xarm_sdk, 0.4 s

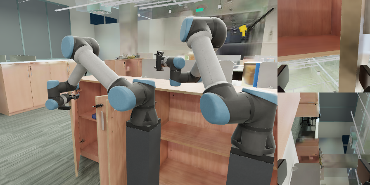R 478 430 603, 49 87 0, 0 0 100, 85. L 141 997 331, 93 38 0, -38 93 0, 85. Camera -803 -215 678, 83 51 -22, 53 -85 0
right.set_servo_cartesian([478.0, 430.3, 602.8, 90.2, 0.0, 150.4])
right.set_gripper_position(847)
left.set_servo_cartesian([141.1, 996.6, 330.5, -67.4, 89.8, -45.1])
left.set_gripper_position(848)

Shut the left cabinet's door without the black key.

right.set_servo_cartesian([478.0, 430.4, 602.7, 90.3, 0.0, 150.4])
right.set_gripper_position(848)
left.set_servo_cartesian([161.4, 977.3, 330.0, -68.0, 89.8, -45.2])
left.set_gripper_position(850)
